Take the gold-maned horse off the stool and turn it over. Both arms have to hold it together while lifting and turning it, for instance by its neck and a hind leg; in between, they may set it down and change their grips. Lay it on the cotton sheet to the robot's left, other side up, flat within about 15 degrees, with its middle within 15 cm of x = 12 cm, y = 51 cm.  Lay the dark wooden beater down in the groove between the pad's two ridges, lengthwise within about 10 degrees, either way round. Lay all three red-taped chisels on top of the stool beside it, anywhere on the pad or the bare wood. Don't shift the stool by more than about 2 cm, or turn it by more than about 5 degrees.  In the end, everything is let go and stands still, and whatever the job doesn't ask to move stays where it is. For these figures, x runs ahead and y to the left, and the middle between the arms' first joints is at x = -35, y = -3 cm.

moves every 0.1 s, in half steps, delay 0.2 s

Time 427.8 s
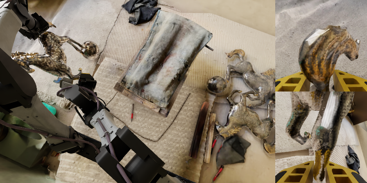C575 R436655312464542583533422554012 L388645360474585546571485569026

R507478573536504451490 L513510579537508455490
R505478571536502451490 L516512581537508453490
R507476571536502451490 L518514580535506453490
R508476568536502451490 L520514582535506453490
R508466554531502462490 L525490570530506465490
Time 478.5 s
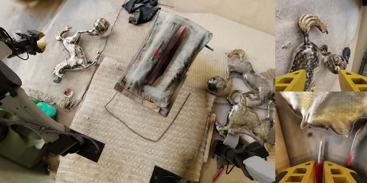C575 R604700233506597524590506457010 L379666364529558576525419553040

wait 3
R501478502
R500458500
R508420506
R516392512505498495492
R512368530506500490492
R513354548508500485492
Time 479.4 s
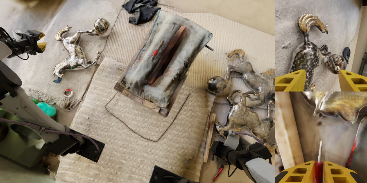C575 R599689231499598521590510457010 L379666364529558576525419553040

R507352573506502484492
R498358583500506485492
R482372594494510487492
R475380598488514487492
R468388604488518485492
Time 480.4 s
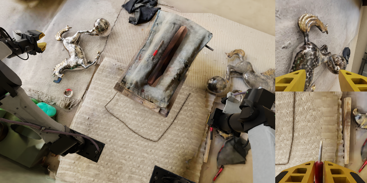C575 R575646263499600506591503459010 L379666364529558576525419553040

R444428623505522486492
R440430624509520487492
R439434625515518486492
R435438627521518486492
R433444628525516485492
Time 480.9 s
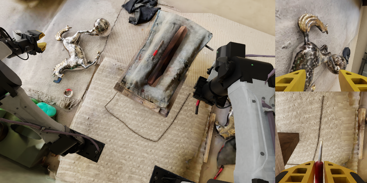C575 R558633286503600504589499454010 L379666364529558576525419553040

R431450629529516486492
R444482613525514487492
R455508595520512488492
R484528562511512489492
R505534542510510491492
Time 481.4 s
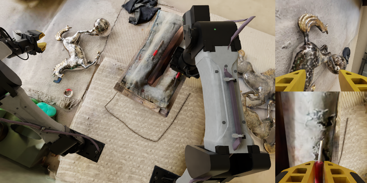C575 R541626307508598516587501451010 L379666364529558576525419553040

R517524524508508492492
R519524509502506491492
R519508507504504493492
R517504508504504493492
R517504508502502493492
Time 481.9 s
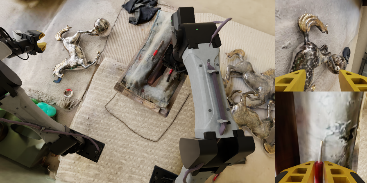C575 R539632311509598519586502448010 L379666364529558576525419553040

R517504508502502491492
R517504508502502491492
R517504508502502491492
R517504508502502493492
R516504506502502493492
R511504503
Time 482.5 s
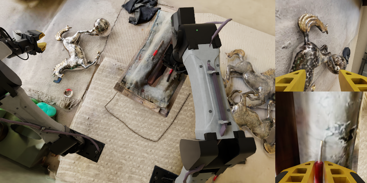C575 R539632312510597520585502448010 L379666364529558576525419553040

R509506502
R509506502
R508504500
R504502501499500498492
R500500500500500500492
R502500499500500500514
R502500499500500500510
R502500499500500500506
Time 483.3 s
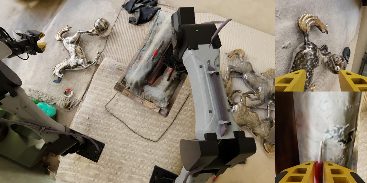C575 R540632312511597521585501448012 L379666364529558576525419553040

hold
hold
hold
R499482498
R497466497
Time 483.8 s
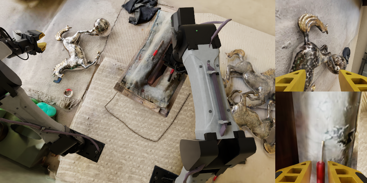C575 R540632312512597521585501448019 L379666364529558576525419553040

R496452499
R495444512507500502500
R500446506507502504500
R503450497510502506500
R514468482510504508500
R524478465511504511500
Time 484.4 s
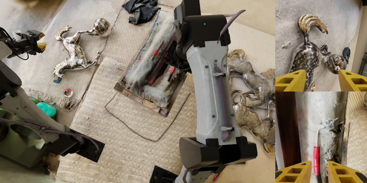C575 R540623309512597519585500448019 L379666364529558576525419553040

R538484442513506511500
R546486432513506511500
R550500418510504508500
R554514411506504507500
R561528398504502505500
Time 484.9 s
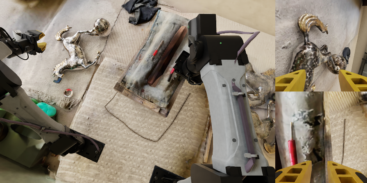C575 R549626298509597524582506442019 L379666364529558576525419553040

R566534393503502503500
R567538388502502499500
R568540390501500498500
R568544390499498498500
R568548392499498496500
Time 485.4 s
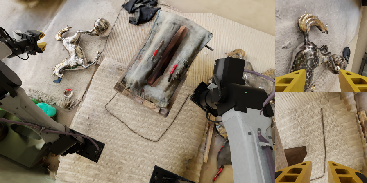C575 R564637274511597521577505436019 L379666364529558576525419553040

R566550393499496496500
R564552393499494496500
R564554393501490496500
R563554396501488498500
R561556396502484499500
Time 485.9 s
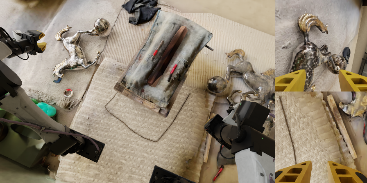C575 R581650248516597516572500430019 L379666364529558576525419553040

R560558399504482499500
R558560401504480501500
R556562402504478501500
R555570406505476503500
R549578406505476505500
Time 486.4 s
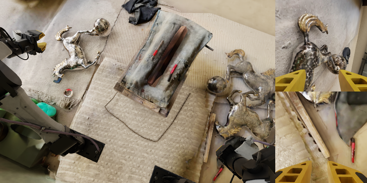C575 R596664222518597515569498427019 L379666364529558576525419553040

R543576420505476503500
R536574434507476502500
R519564464507478502500
R510556485509482502500
R505532505508484500500
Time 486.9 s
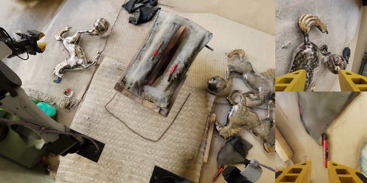C575 R605681203515598515572500431019 L379666364529558576525419553040

R500514508509490502500
R501502510508494500500
R503500510508496500500
R503500510508496500500
R503500510508496500500
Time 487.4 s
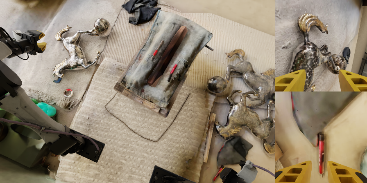C575 R605685202514598516575500434019 L379666364529558576525419553040

R505500509506498500500
R504500507
R505498503
R507498502
R506498500
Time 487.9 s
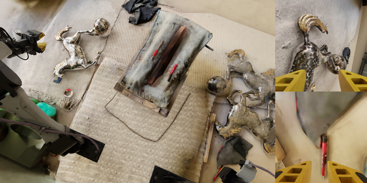C575 R605685204513597520576503435019 L379666364529558576525419553040

R506498498
R508498498
R508498498
R508498498
R508496500
R506496500
R504498499
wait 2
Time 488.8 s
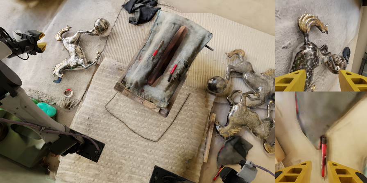C575 R605685204514597520576503435019 L379666364529558576525419553040

R497512490499500498510
R493526481499500498510
R478546471501500502506
R458562468500498508500
R452566482501496512500
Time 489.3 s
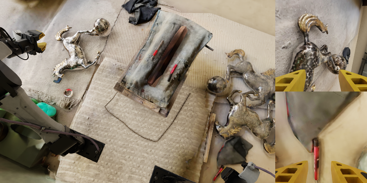C575 R609687200520596519575498434028 L379666364529558576525419553040

R456562498501494512500
R462546506503494510500
R462536506503496510500
R463528508503498510500
R465524508503500510500
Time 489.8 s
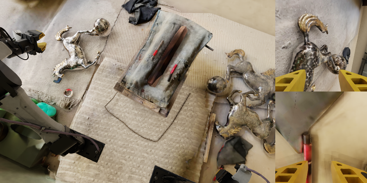C575 R607697197518597519576499435029 L379666364529558576525419553040

R464520506503500510500
R464520506503500510500
R464520506503500510500
R464520506503500510500
R464520506501498510500
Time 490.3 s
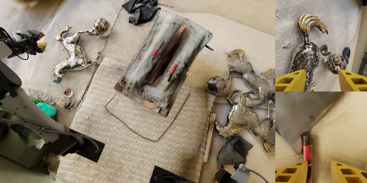C575 R607698197518596520576499435029 L379666364529558576525419553040

R464518506501498510500
R464518506501498510500
R464520506501498510500
R482502503500500506500
R498486501501500504500
R488486503
R480486503501498504500
R476490504
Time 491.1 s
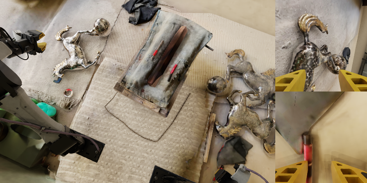C575 R606697198516597520576501435029 L379666364529558576525419553040

R471494506499498504500
R469498506
R472498505
R476496504
R476496502
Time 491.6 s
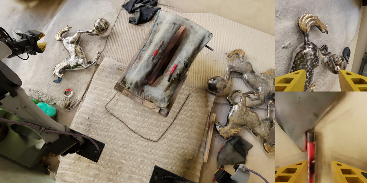C575 R606697198516597520576501435029 L379666364529558576525419553040

R476496504
R476496504
R482498503
R490500501
R494500502
hold
